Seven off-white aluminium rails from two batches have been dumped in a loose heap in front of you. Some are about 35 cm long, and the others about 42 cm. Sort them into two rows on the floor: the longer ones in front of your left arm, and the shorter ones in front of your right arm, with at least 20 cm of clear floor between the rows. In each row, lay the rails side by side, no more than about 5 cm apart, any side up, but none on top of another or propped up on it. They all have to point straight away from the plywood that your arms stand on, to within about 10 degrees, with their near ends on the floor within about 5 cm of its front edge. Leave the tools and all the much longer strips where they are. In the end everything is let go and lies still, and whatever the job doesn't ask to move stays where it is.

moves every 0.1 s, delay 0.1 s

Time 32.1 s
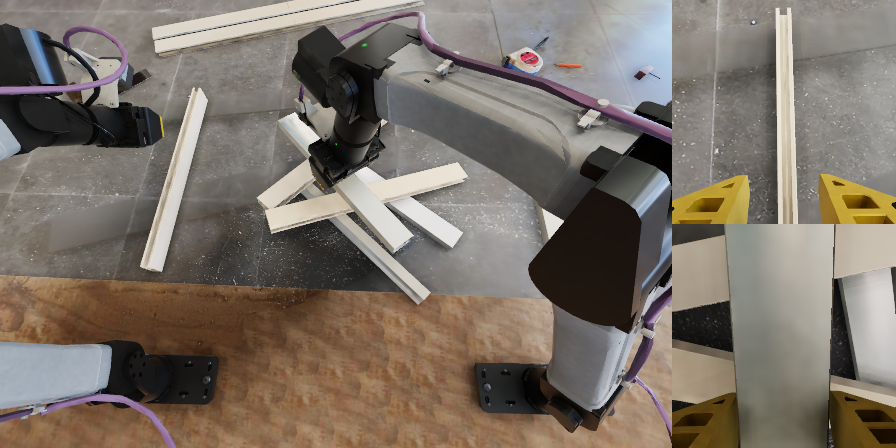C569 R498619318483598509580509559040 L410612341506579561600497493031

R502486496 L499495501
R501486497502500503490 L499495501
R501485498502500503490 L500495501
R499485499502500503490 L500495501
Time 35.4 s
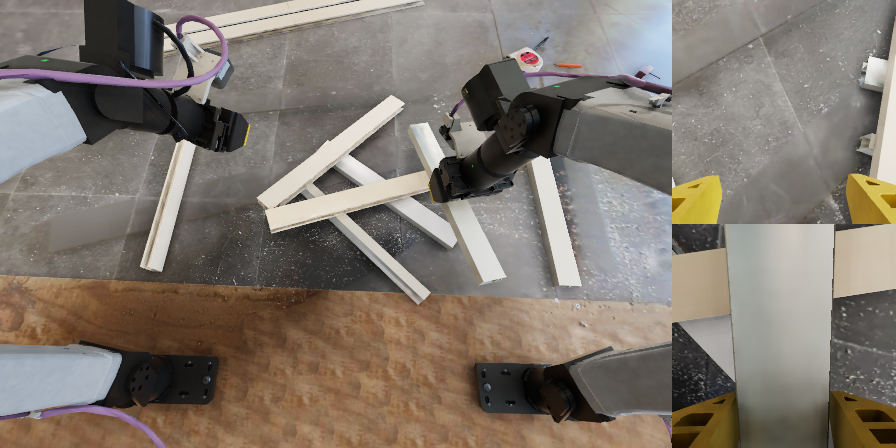C569 R552627312489598514598509518040 L453606336527583549589498454063

R579507510511514495490 L568534464478528514512
R576509508510512494490 L567532463480528515507
R561515507509507494490 L565531463481528516500
R548519508508503494490 L563531462482528518500
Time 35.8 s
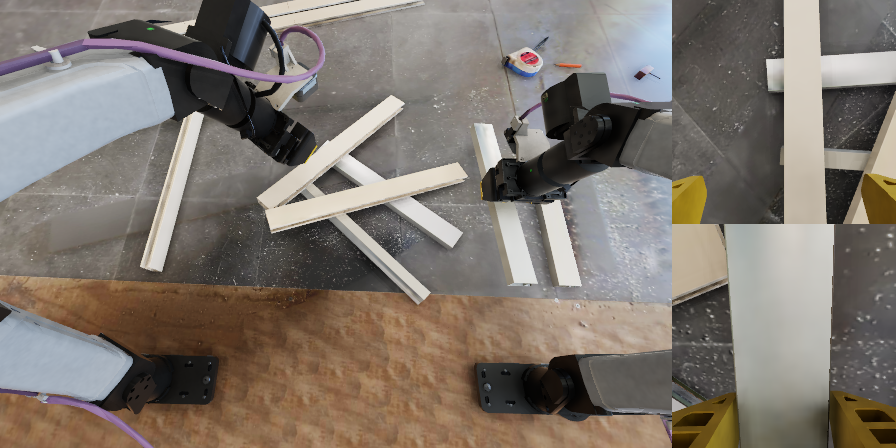C569 R579632313494598520600508494040 L484608330533590529568499427076

R532523509507499495490 L561535462483527519500
R522527508505497495490 L559540461483526520500
R514528506504496496490 L547550463484522520500
R510526504503496496490 L536558466486519520500
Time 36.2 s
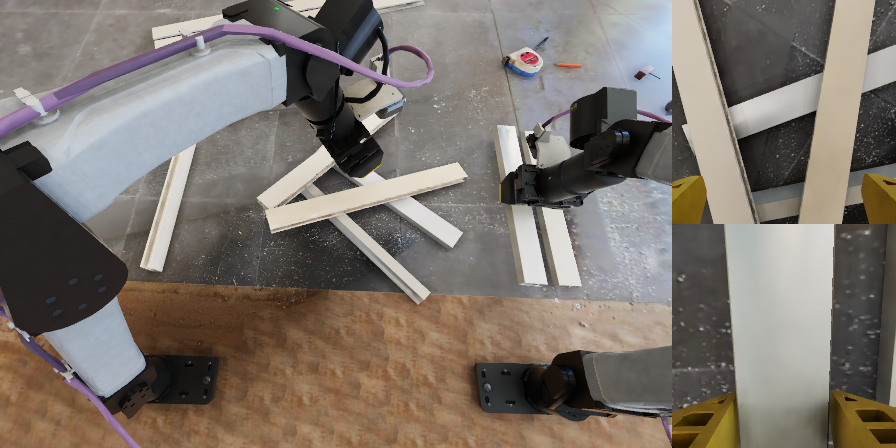C569 R586638314496597523600506493040 L511611325531594516545500411076

R508521505503497496490 L514560471487513519500
R507517506503498496490 L502555477489508516500
R507513504503498497490 L491543483490504513500
R506510502502498497490 L489532487492503511500
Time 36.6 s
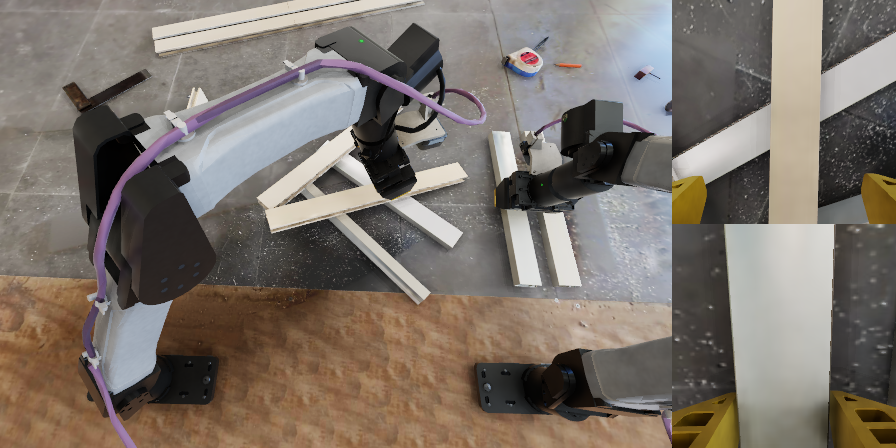C569 R586642315496597524600506494040 L519621321524597509536499407076

R506508501502498497490 L488527489492502510500
R506508500501498497490 L488527488492502509500
R506508499501498497490 L487530487492502510500
R506508498501498497490 L486532486491502510500
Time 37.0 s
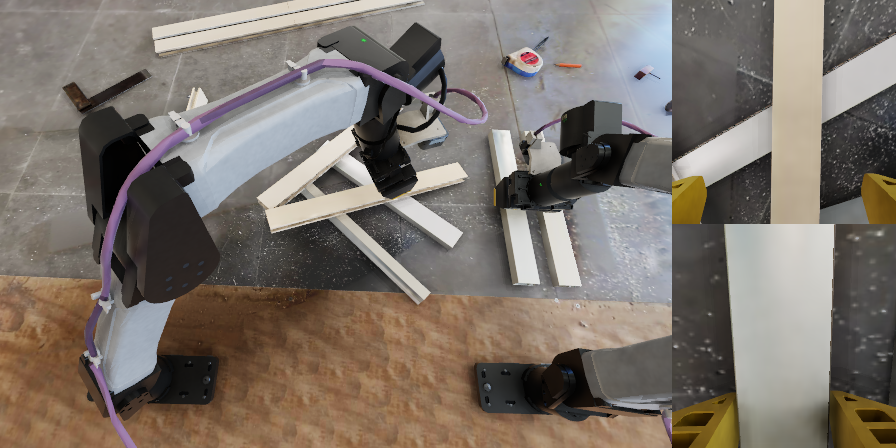C569 R586642316496597526600505495040 L520620321524597509536500407076

R505507499500499497490 L487529487492501510500
R504503500 L489521489494501507500
R503502500 L493510493496501504500
R503501499 L497502495
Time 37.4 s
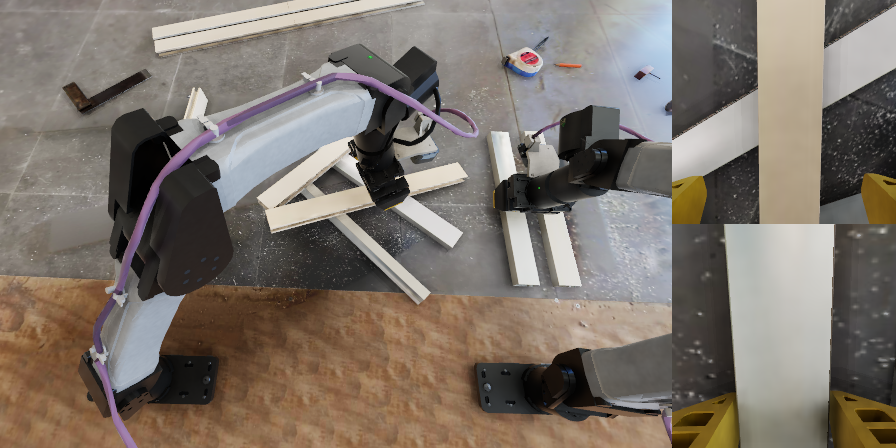C569 R587644316497596526600504496040 L516627319517599502535496406076

R502501499 L499499498
hold
hold
hold
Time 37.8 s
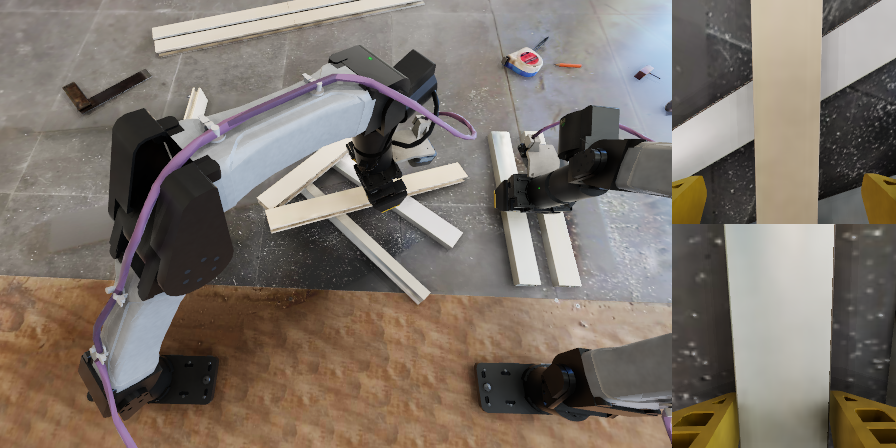C569 R587644316498596526600503496040 L516627318516599502535496406076

hold
hold
R500501499500500500514 L499508499500500501500
R500501500500500500512 L498516498499500503500
R500495499500500500510 L497524497498500505500
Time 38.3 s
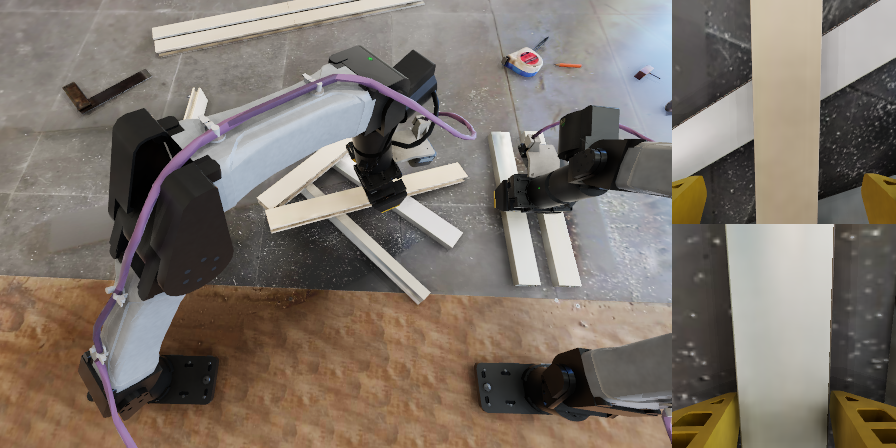C569 R587644316498596526600503496052 L515628318515599501535496406076

R500489500 L498527498498500505500
R500476499 L499523498499500504500
R500463500 L499515499
R500448502 L501507501501500501494
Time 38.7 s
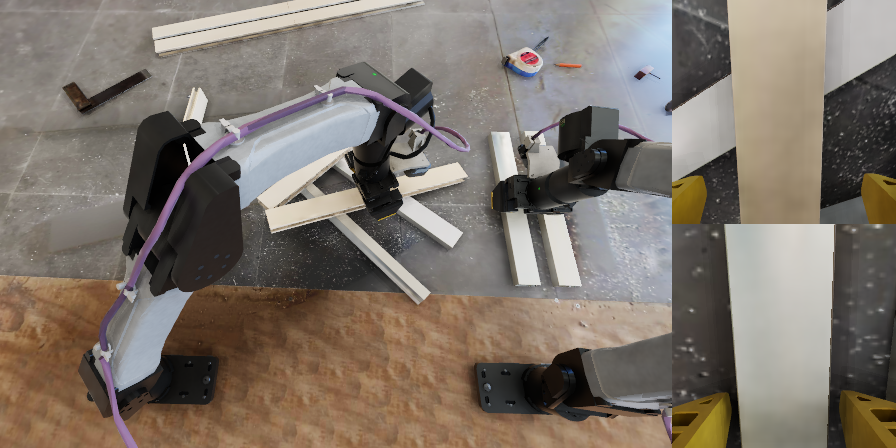C569 R587644315498597524600503496052 L514634316511599497534494406076

R501437505503500500500 L503504503502499499494
R502435511 L504503504502499499487
R502438514 L504502504502499499490
R502448512 L503501503502499499484
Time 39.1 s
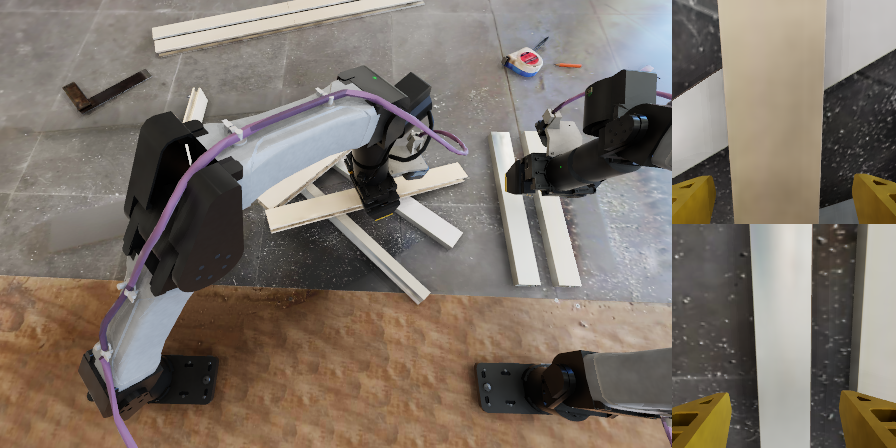C569 R588626320498596527600503496052 L514635316510599497534494406062

R500457507 L503501503502499499489
R499475498497500501500 L502501502501500499468
R498488493496500501500 L501501501500500500473
R498495492496500501500 L500496499500500500485
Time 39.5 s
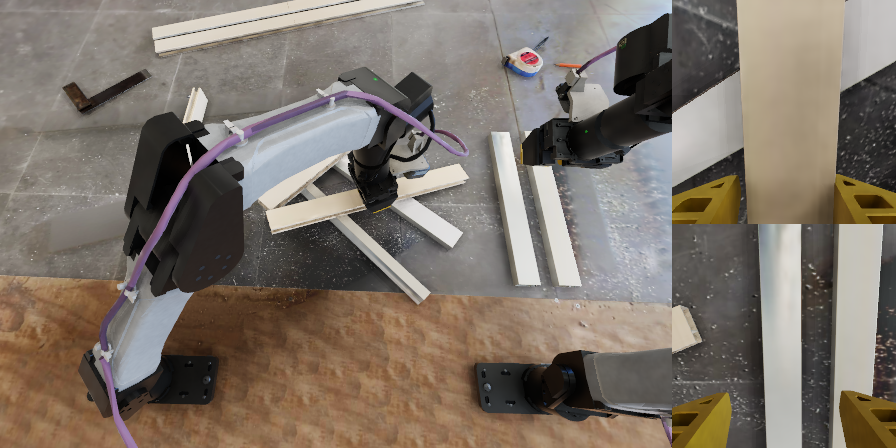C569 R589617324499596529600503496052 L514635317510599499534496406040

R498494495 L500490499500499500485
R499493498 L496478496500500500485
R499493500 L493466493
R499493501 L486455487
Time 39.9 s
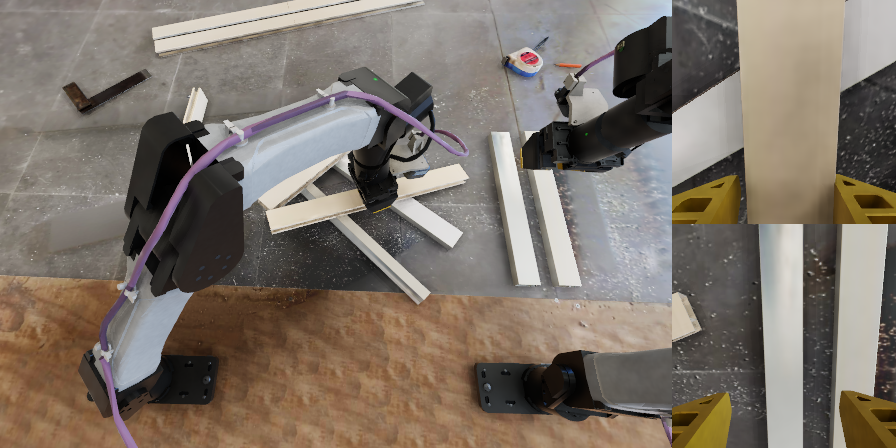C569 R589617322498597526600503496052 L514635317510599499534496406040

R500495501 L479444480
R499497500 L481446482
R499498500 L488452489
R499498501 L494465495502499497490
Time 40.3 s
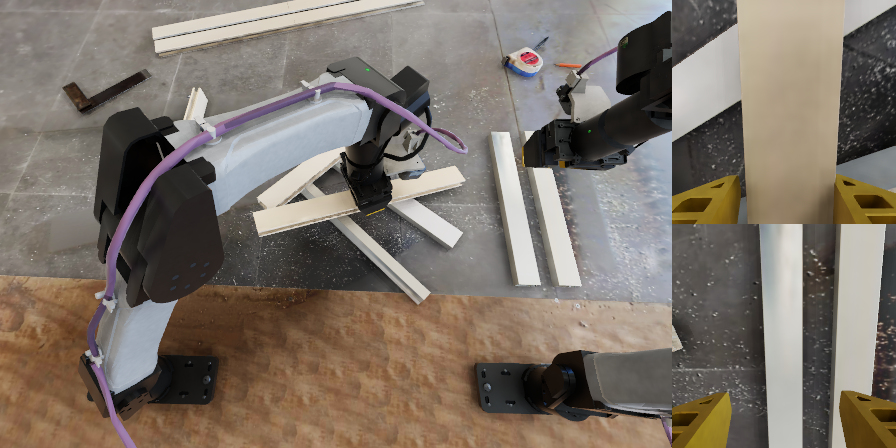C569 R589616322498597526600503496052 L511627313510600499534495406040

R500498501 L494476495
R500498501 L494478495
L495477496
L496477497
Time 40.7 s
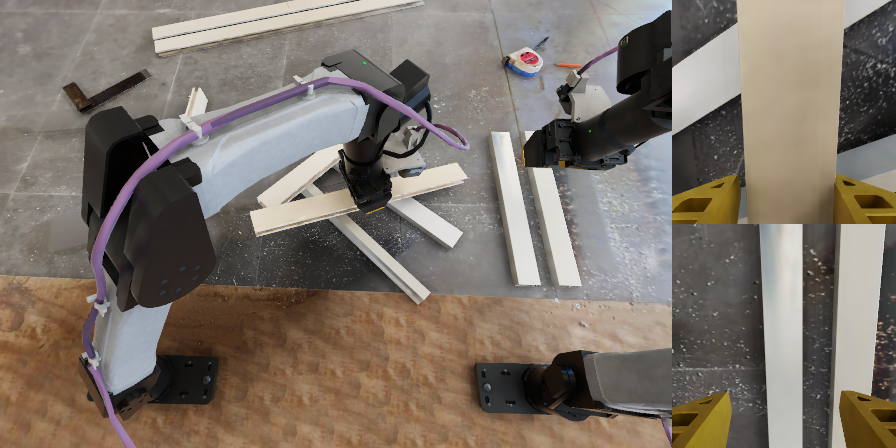C569 R589616322498597526600503496052 L510626312509600498535495406040

L498481498
L499489499
hold
L500504500
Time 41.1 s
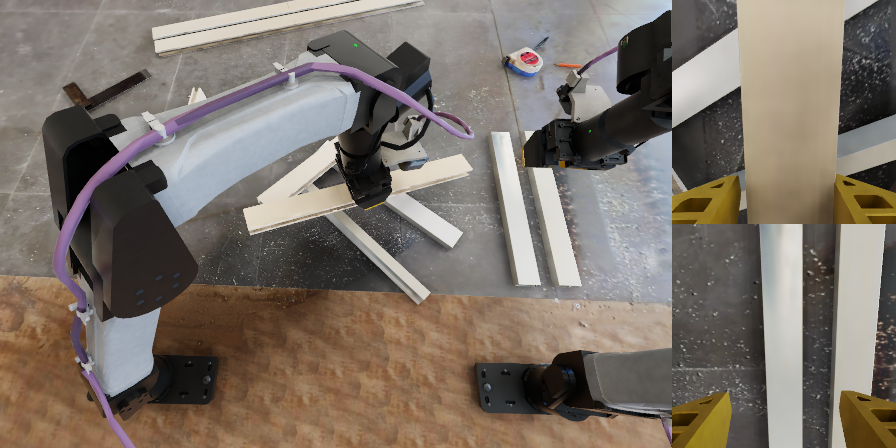C569 R589616322498597526600503496052 L509620312511599500535496406040

L501505501
L501505501
L501504501
L501504501
L501504501
L501504501
L501504501
L501504501
L501504500
L501504500
L501504500
L501504500
L501503500
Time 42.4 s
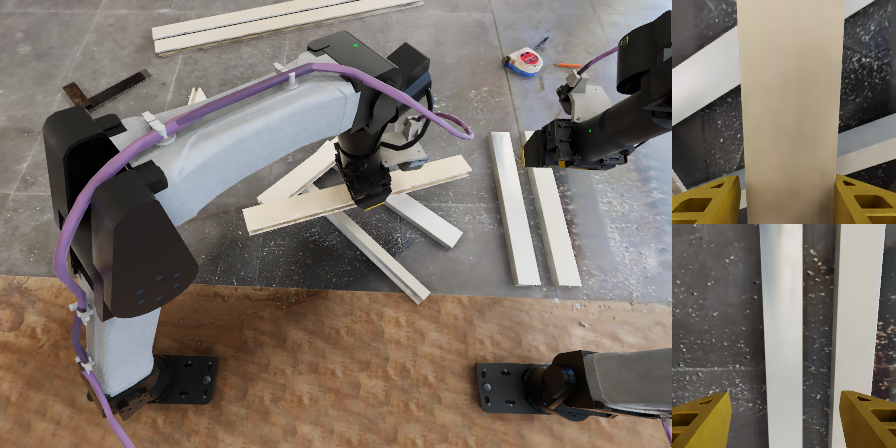C569 R589616322498597526600503496052 L509620312511599500535496406040

hold
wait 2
L488494504500496499490
L475488507501492499490
L454483512502484498490
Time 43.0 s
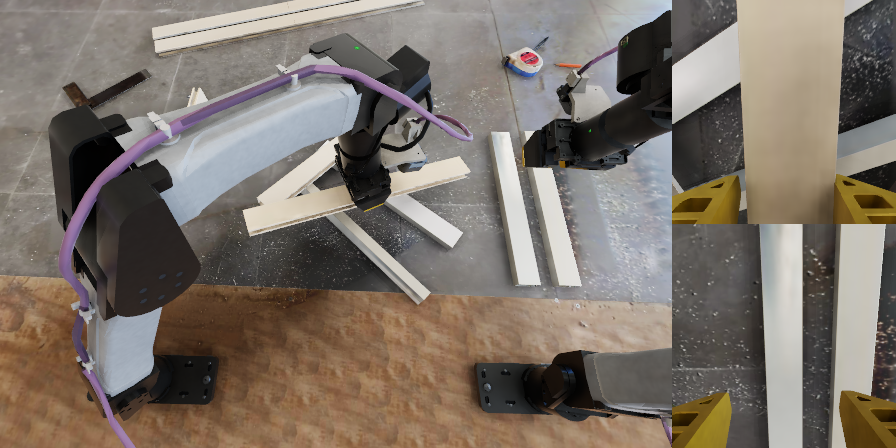C569 R589616322498597526600503496052 L507623311509600498536495407040

L436472519504478496490
L427465527509472493490
L425466531512469492490
L425477530512467493490
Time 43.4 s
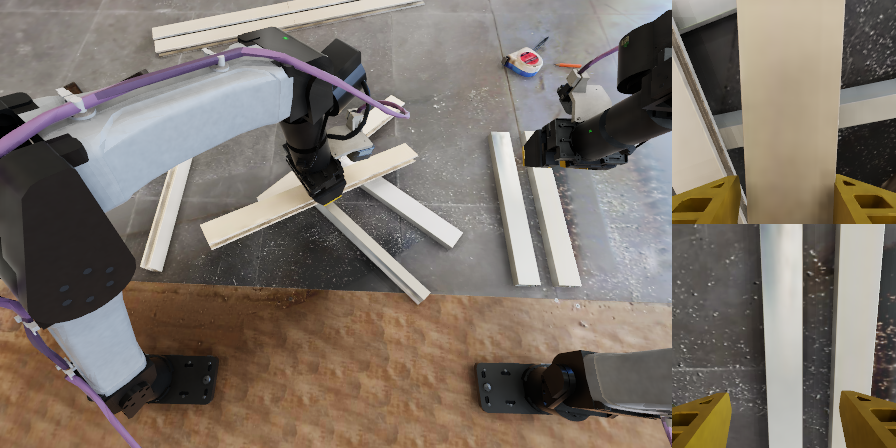C569 R589616322498597526600503496052 L483619316509600499560494420040

L425487529511466495490
L424491530511465496490
L423490530512465497490
L423488531514466498490
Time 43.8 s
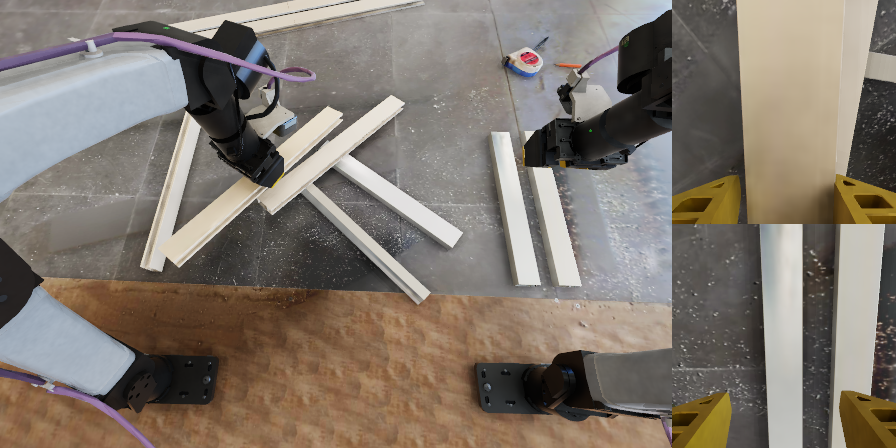C569 R589616322498597526600503496052 L457620322510599506585494448040

L421488531514467500490
L427503529514469501490
L433518527513471502490
L456531519511477503490
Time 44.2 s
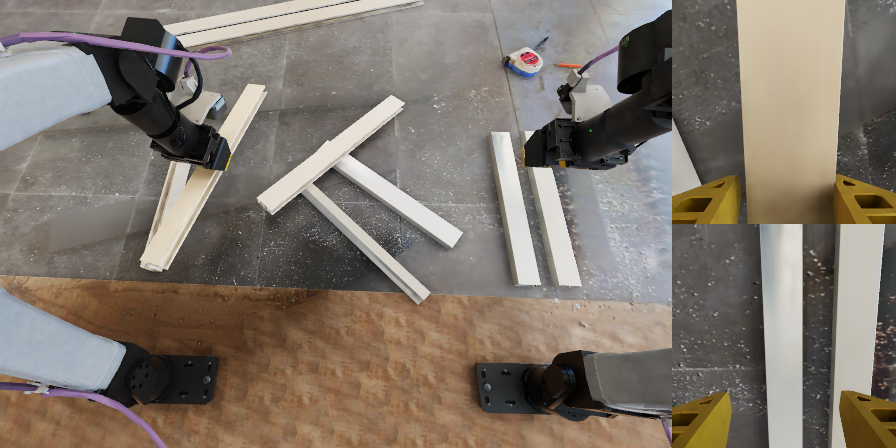C569 R589616322498597526600503496052 L435623327509599514597495477040

L475537517511483503490
L488536517510490503490
L494535515508494503490
L495525515507497503490
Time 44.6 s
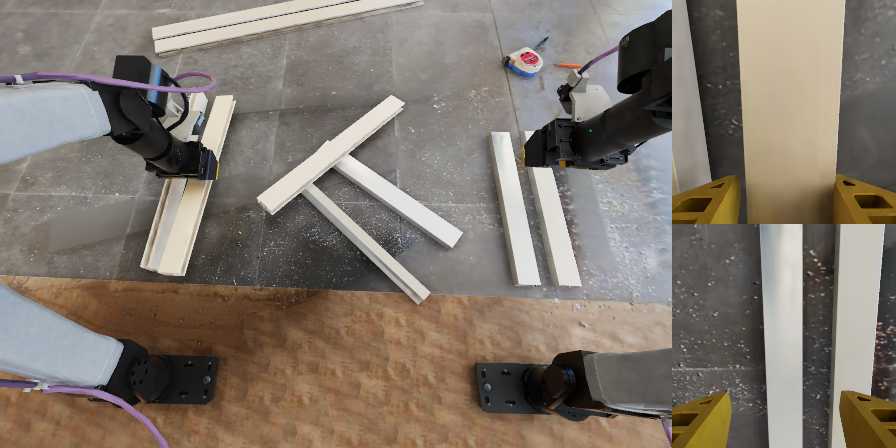C569 R589616322498597526600503496052 L427637328505598518600496494040

L495518514508498503490
L495513512507499503490
L495512509506499503490
L495508506504499503490
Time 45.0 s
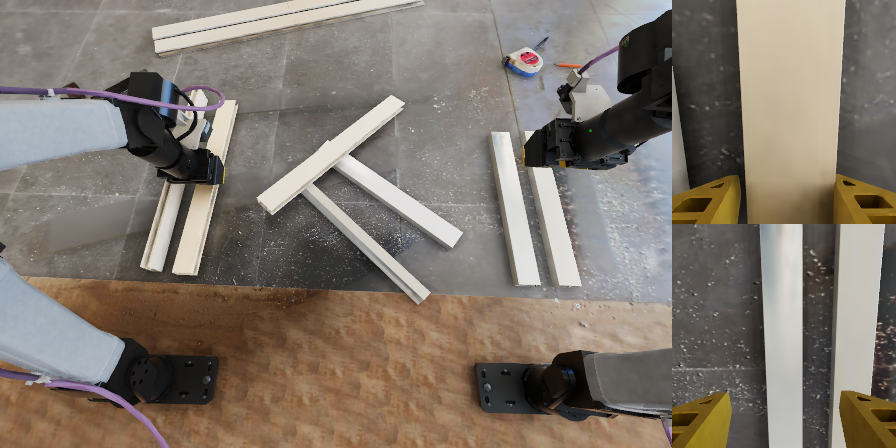C569 R589616322498597526600503496052 L427642331505597522600496495040

L495506503503499503490
L495504501502499503490
L495503500502499503490
L495503500501499503490
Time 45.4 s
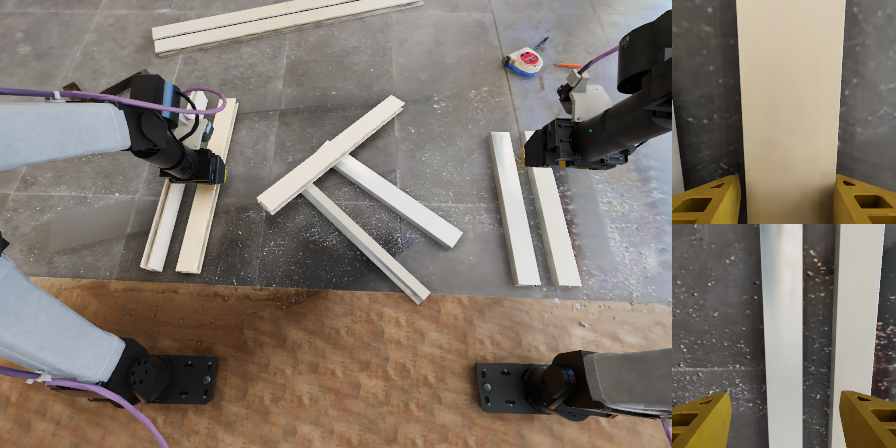C569 R589616322498597526600503496052 L427643332505597523600496495040

L495503500501499504490
L495502500501499503490
L496502500
L498501500
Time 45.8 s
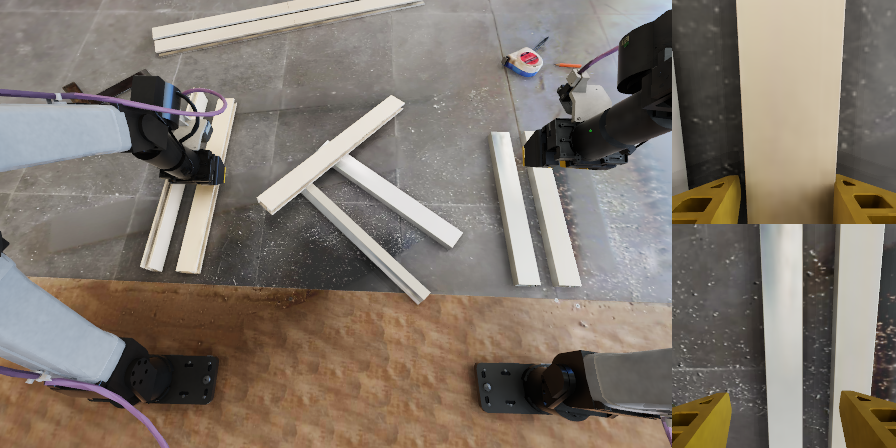C569 R589616322498597526600503496052 L426643332503597524600498495040

L498501500
L498501499
hold
hold
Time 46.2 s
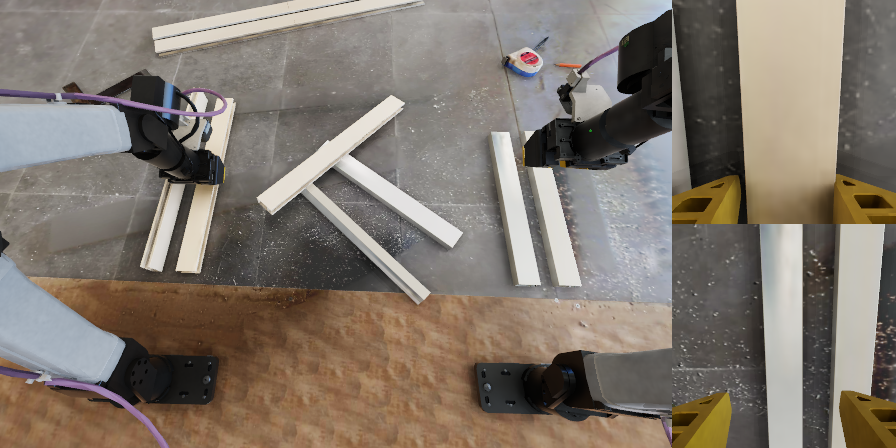C569 R589616322498597526600503496052 L426643332502597525600498496040

L500500499500500500514
L502500500500501500513
L502494499500501499511
L502486501
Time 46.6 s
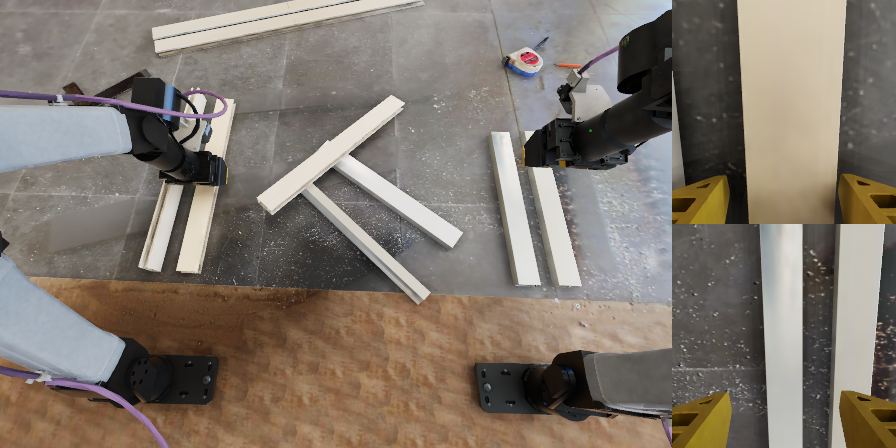C569 R589616322498597526600503496052 L426644332502597524600499496052

L502473501
L502460501
L503445502
L503434505
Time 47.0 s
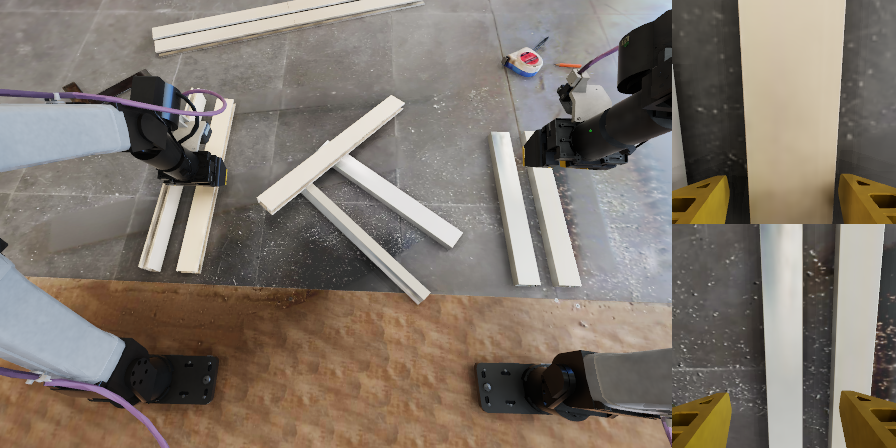C569 R589616322498597526600503496052 L426640331502597522600499496052

L517433506503504499500
L532438504501507499500
L557453502499514500510
L574464502498519500510
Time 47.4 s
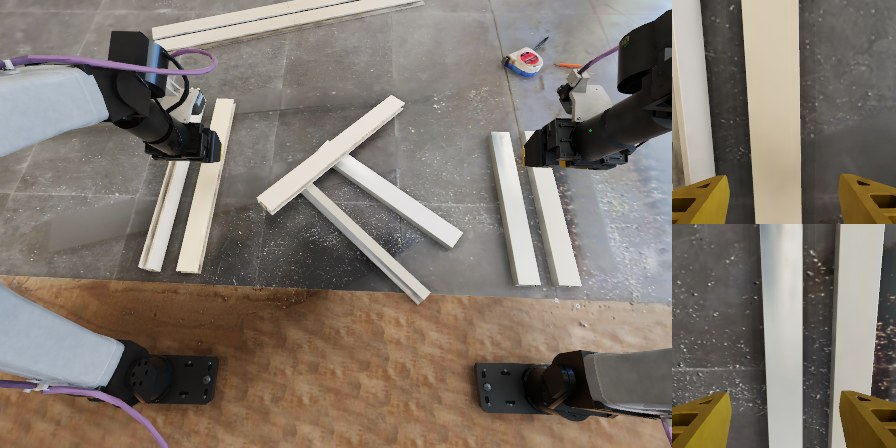C569 R589616322498597526600503496052 L433624336503596527599500489057

L581476503497522500514
L580489505496523501509
L577498504495523502511
L576498504496525503506
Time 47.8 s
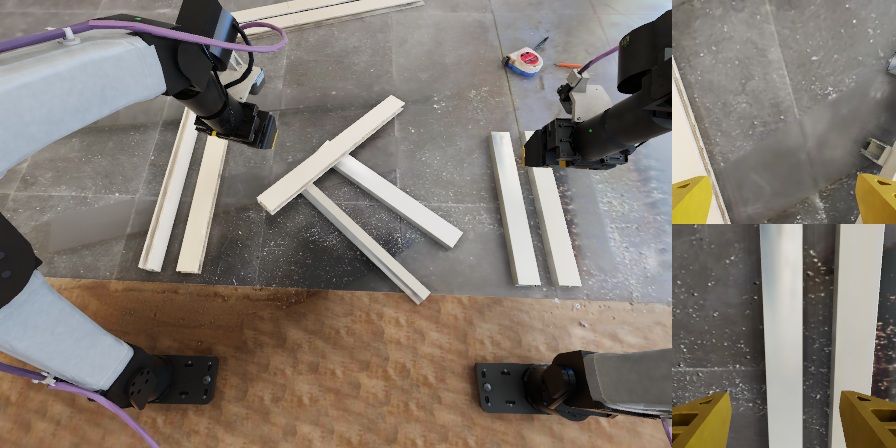C569 R589616322498597526600503496052 L458619340509596527595500468072

L578497506497526502500
L578498507498526502500
L569509505497524502500
L559520502496522503500
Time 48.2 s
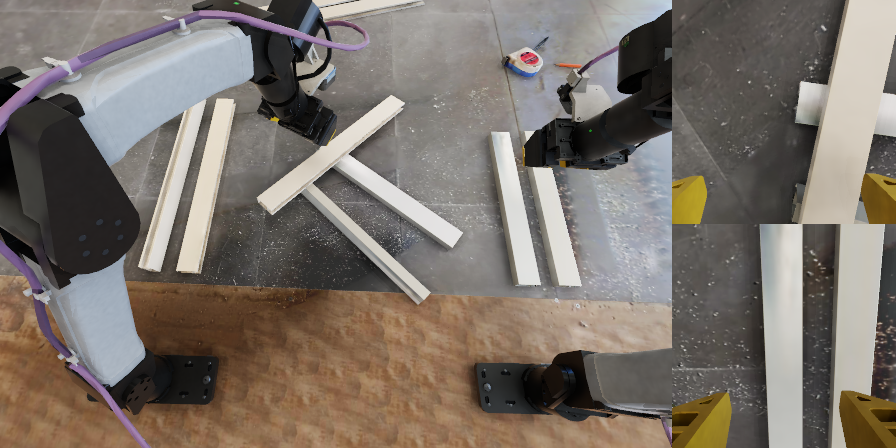C569 R589616322498597526600503496052 L485620346514596526584502446076

L538525497495516503500
L523523496495510502500
L510511494496506501500
L507499497498504499500
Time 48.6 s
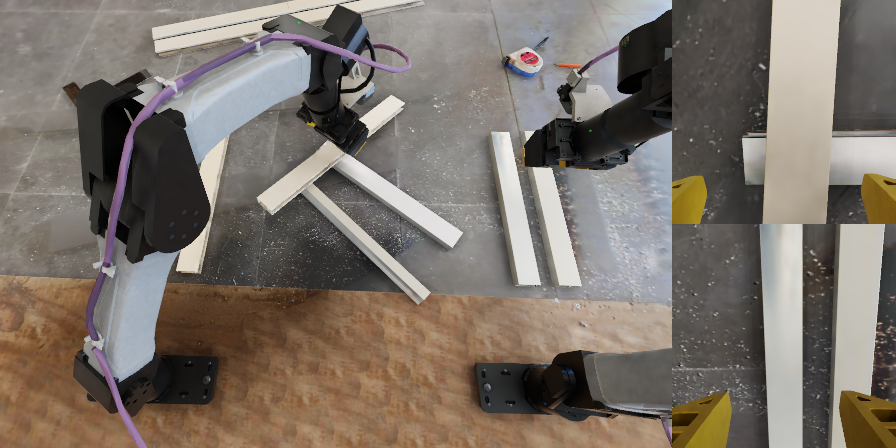C569 R589616322498597526600503496052 L497631347514597521576503435076

L506492497499504499500
L506491497499504498500
L506491497499504498500
L506492497499504498500
L505493497499503499500
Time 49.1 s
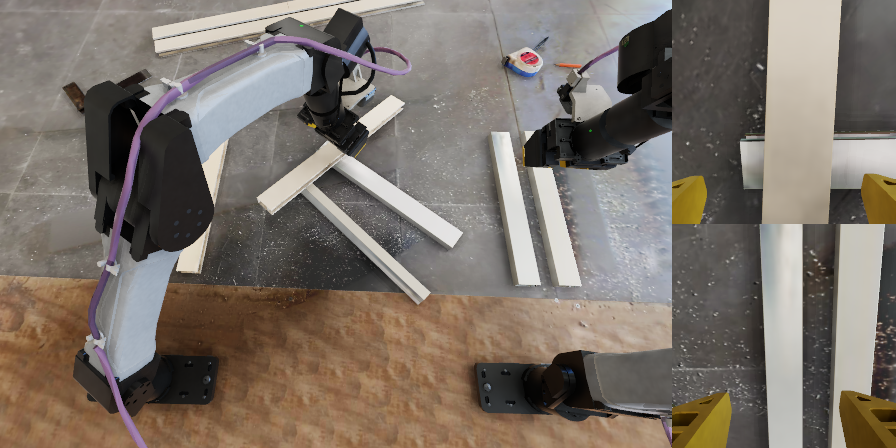C569 R589616322498597526600503496052 L497630348514597522575504434076

L504496495498503499500
L503500495498502499500
L502503495
L501502497
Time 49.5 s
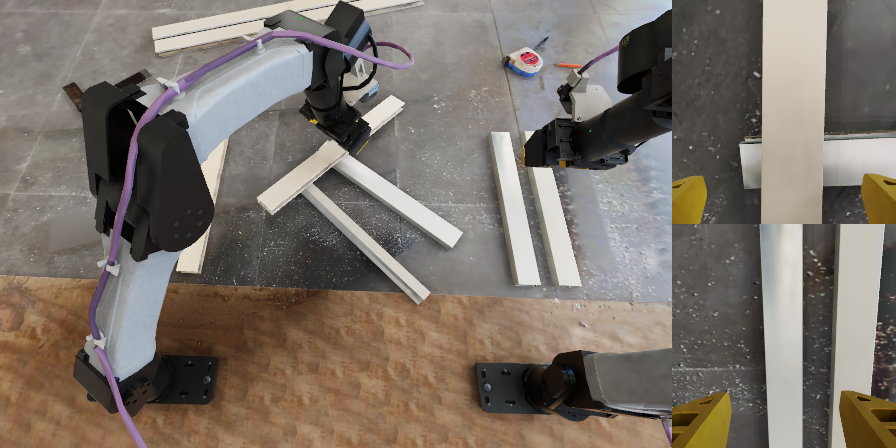C569 R589616322498597526600503496052 L498628347516597521574502432076

L500502498
L499502499
L499502499
L499502499
L499502499
L499502499
L499502500
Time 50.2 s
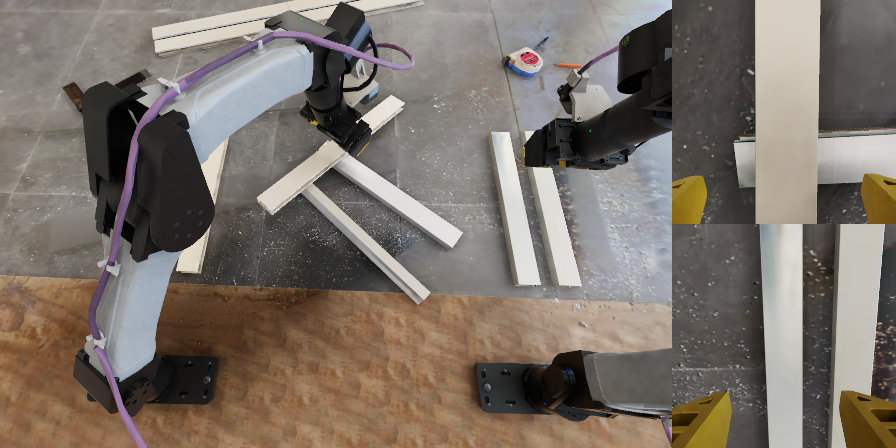C569 R589616322498597526600503496052 L498628347516597520574502432076

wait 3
L499509500499500501500
L498518498498500502500
L497525497497500503500
L498530498496500503500
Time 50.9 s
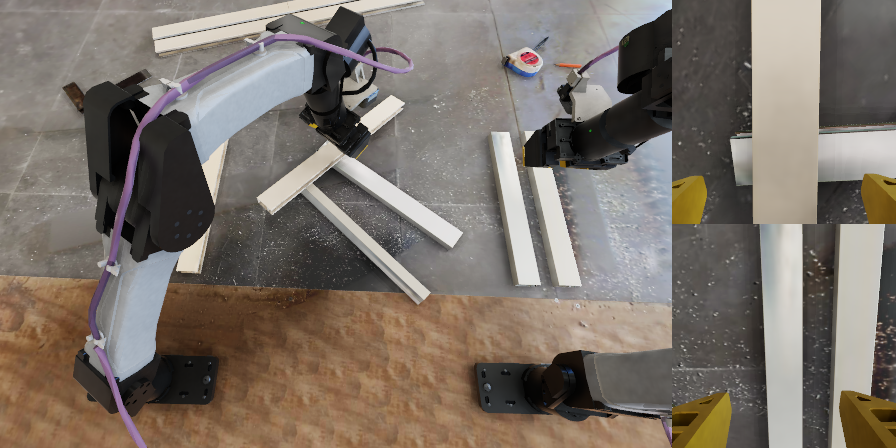C569 R589616322498597526600503496052 L497631345514597517574501432076

L500524501498500502500
L501515503
L502506504501500500494
L503502505502500499494
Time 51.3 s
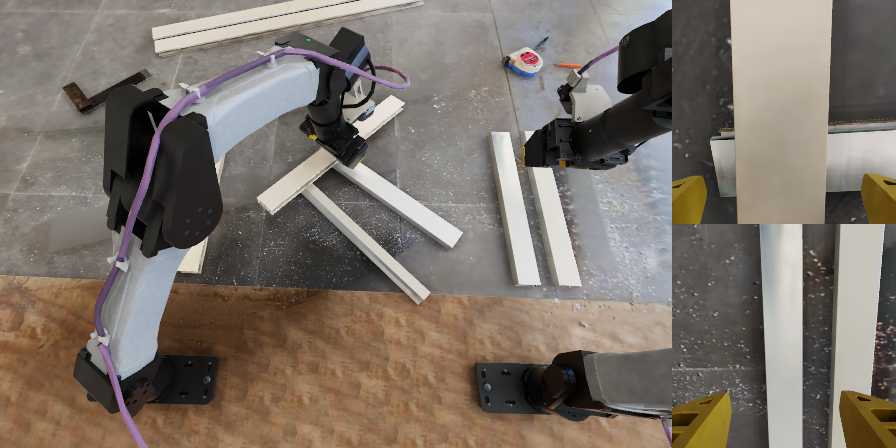C569 R589616322498597526600503496052 L497637344512598514573501432074

L502502505502500499487
L502502504502500500491
L501502503501500500484
L500502501500500501489
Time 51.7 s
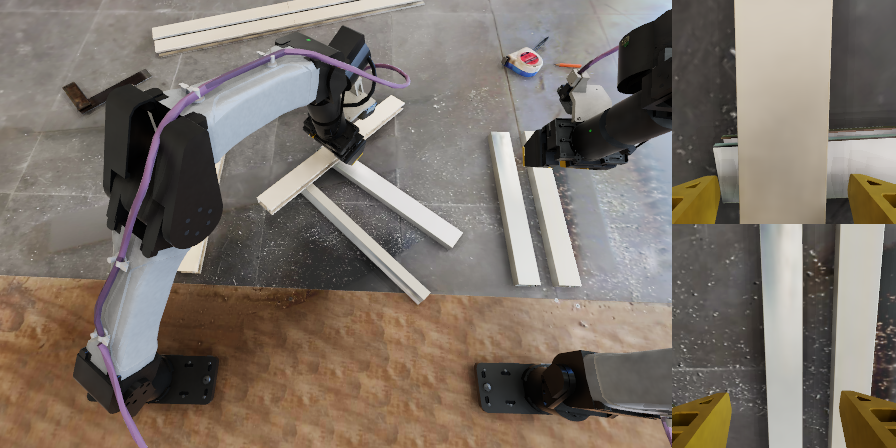C569 R589616322498597526600503496052 L497637345513598515573501432057

L500502500500500501468
L500499501500500500474
L500491501501500500485
L500487501501500500485
